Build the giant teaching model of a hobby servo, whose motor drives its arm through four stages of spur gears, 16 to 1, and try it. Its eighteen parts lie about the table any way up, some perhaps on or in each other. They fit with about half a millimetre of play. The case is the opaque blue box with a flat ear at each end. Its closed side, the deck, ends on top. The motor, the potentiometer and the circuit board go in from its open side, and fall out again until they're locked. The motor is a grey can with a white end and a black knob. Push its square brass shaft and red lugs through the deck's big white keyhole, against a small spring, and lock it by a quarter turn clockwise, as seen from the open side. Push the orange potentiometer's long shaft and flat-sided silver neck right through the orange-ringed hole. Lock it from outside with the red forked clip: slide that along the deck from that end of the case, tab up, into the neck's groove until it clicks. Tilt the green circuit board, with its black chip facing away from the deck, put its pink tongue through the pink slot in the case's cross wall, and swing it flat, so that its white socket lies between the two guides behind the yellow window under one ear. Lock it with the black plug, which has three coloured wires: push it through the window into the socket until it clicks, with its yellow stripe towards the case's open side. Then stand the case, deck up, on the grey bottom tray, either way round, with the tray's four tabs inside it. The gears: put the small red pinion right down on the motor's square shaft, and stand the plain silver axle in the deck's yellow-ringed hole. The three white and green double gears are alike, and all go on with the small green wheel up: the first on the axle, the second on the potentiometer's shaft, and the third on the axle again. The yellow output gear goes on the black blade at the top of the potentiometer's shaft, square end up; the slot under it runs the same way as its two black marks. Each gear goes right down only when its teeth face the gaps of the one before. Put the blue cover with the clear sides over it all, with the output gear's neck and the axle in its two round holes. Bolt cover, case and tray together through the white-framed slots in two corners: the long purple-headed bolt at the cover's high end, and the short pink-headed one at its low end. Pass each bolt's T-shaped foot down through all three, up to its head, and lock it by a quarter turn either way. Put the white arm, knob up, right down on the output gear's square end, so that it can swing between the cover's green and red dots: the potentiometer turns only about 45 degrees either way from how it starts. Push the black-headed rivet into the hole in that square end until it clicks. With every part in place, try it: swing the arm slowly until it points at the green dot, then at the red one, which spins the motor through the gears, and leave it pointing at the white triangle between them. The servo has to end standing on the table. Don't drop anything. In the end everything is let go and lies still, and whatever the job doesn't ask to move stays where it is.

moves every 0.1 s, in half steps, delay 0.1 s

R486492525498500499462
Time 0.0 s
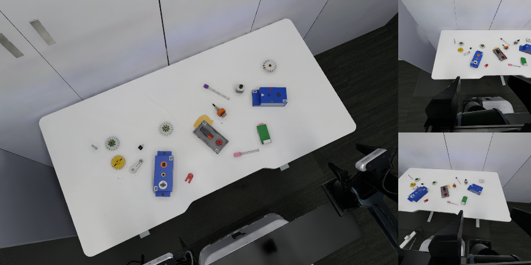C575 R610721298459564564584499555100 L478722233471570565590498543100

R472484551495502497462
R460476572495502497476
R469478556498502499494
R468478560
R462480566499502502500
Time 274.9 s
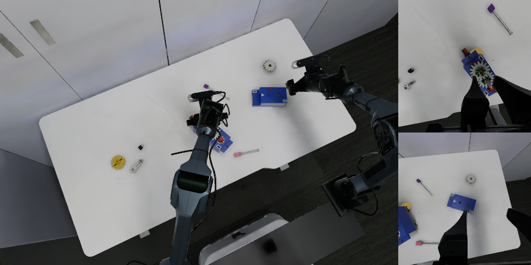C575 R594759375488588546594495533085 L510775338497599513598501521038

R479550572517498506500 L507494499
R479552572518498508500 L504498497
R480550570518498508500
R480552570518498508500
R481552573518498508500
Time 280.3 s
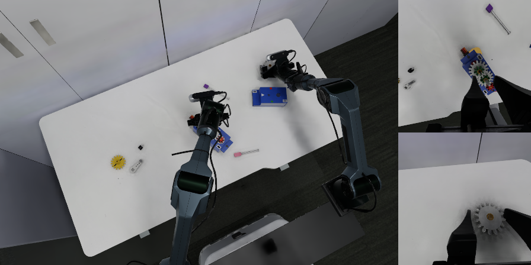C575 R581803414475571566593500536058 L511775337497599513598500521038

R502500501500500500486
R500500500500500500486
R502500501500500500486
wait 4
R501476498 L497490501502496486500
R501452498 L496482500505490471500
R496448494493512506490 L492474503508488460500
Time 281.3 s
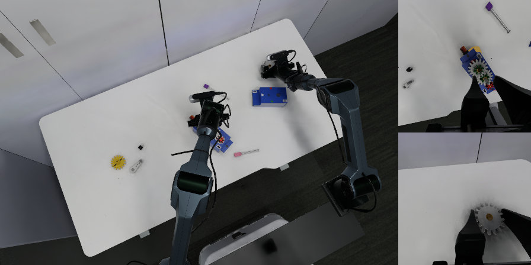C575 R581802413475571566593499536058 L512774336500599512598497521038

R489452490487524514490 L486468511510484456500
R473458474477530520490 L483466512511484457500
R458460458473532525490 L483464512511484457500
R448456447471528524490 L484468510511486459500
R443452442473526525490 L486470511509488462500
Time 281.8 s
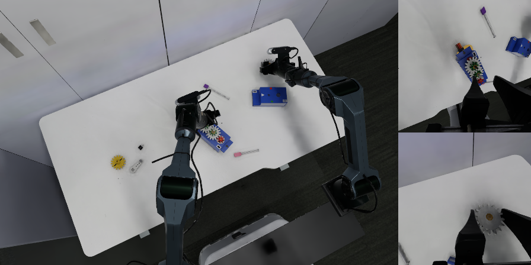C575 R576792409479577560598513518058 L509768336530594517588465532038

R451458448477520520490 L487476509509490471500
R451460448479518521490 L487476509508490473500
R449460445478516518490 L485476508508490473500
R447458440477514520490 L484476510508490473500
R443456438476514522490 L482478509508490473500
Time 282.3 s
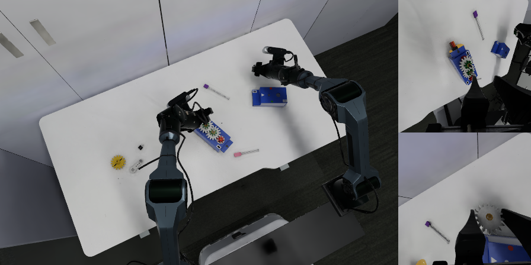C575 R566784399475583551596527502058 L508764336548585523576447537038

R440456434476512522490 L483480508507490470500
R440458434477510520490 L484480506507490470500
R440460434477508520490 L487480505505490469500
R441460433475510521490 L488480503505490469500
R443462433475510521490 L490480502505492469500
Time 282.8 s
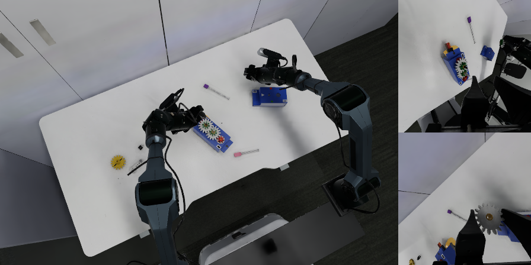C575 R554776387467586540591540490058 L505760338561573531561432540038

R441462433474510523490 L492482503504492469500
R442462431472510522490 L495484502505492467500
R447466438473510520490 L495492502503492470500
R446468435470510521490 L497498501502490468500
R445468434467510522490 L499500502504490464500
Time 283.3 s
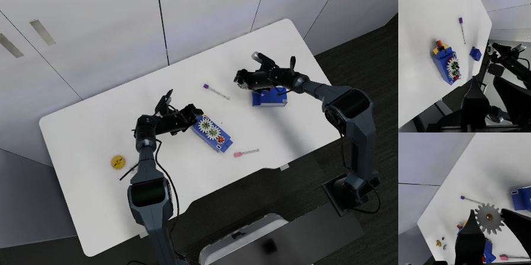C575 R543770375457586527584549476058 L504757339572558538543420542038

R455472446474508519490 L501500503504492469500
R451470444471508520490 L505502504505492467500
R448468442467510522490 L507504508504490462500
R443468438462512524490 L506504505503492470500
R441466437459512527490 L502504501501496483500
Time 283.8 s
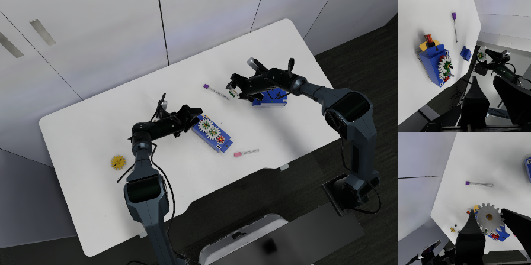C575 R534766364448584513574552458058 L505757340580540545521412542038

R444470441459512527490 L498502499502498492500
R448472447458512524490
R454480452457512522490
R460488457455514521490 L499502497
R464494459453514520490 L499504497
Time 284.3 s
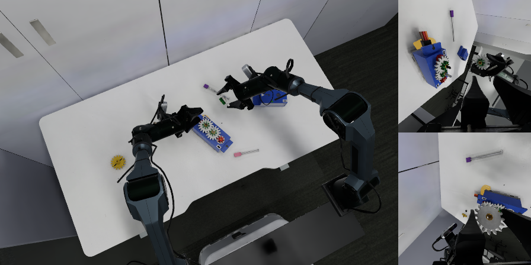C575 R525762355436577496561549438058 L506756340581538545518411542038

R468496461453512520490 L499504497
R469496463453512520490
R471496469453514520490
R474496475453514520490
R476496480453514520490
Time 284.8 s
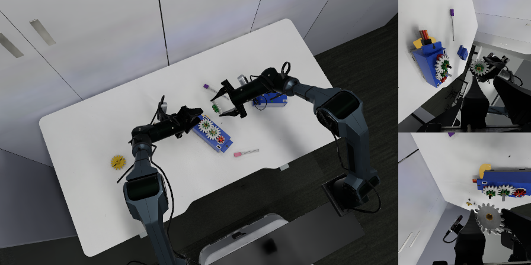C575 R519763347426565481550534420058 L505757340581537545517411542038

R484494486466510515490
R485494489470510512490
R485492491470510512490
R486492491469510514490
R485492491468510516490
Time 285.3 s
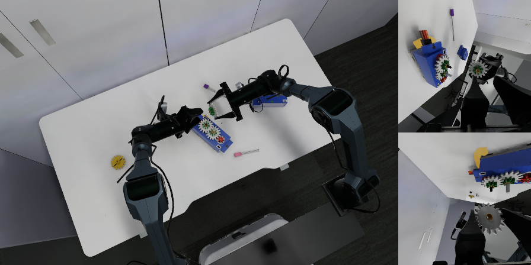C575 R515764345420554474542520411058 L505757340581537545517411542038

R485492491468510516490
R485492491468508516490
R489490495477506511490
R495490497485504508490
R497488501493502506490
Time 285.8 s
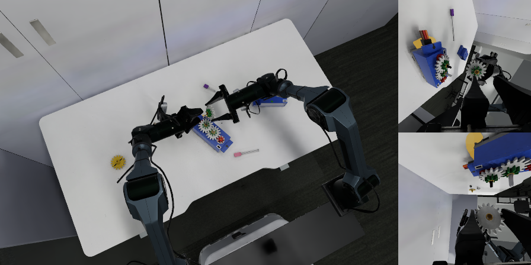C575 R513764343415545471536508407058 L505757340581537545517411542038

R500488500496500505490
R500490500
R500490500496500505490
R500492500
R500496500
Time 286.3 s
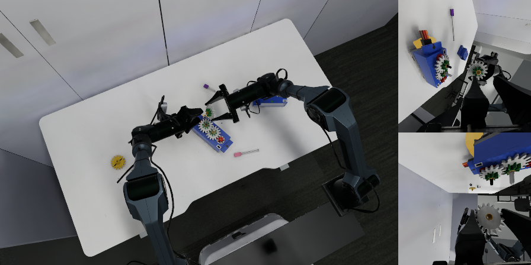C575 R513763343414543471536508407058 L505757340581537545517411542038

hold
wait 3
L514506507
L525510512501500503500
L528512515
L530510516
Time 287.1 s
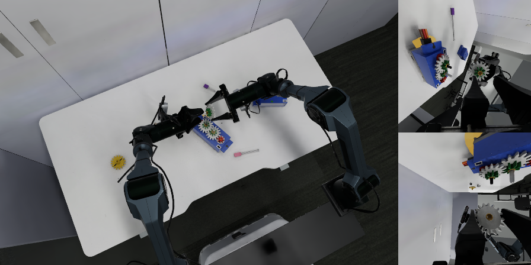C575 R513763343414542470536507407058 L507758340581537545517411542038

L525508518
L517506519
L515504520
L515504520
L516504518
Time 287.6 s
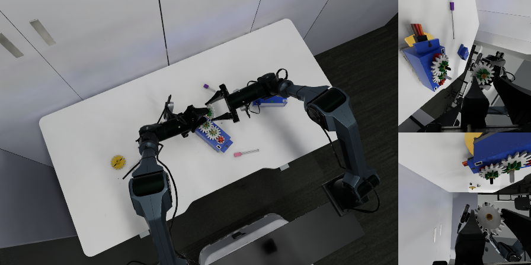C575 R513763343414542470536507407058 L511760341581537545517411542038

L514504518
L508502515
L505500513
L504498511
L502498510
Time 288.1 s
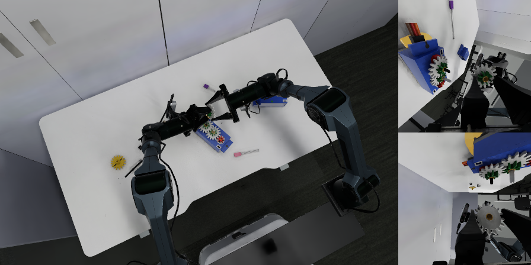C575 R513763343414542470536507407058 L513761343581537545518411542038

L503498508
L502498505
hold
hold
hold
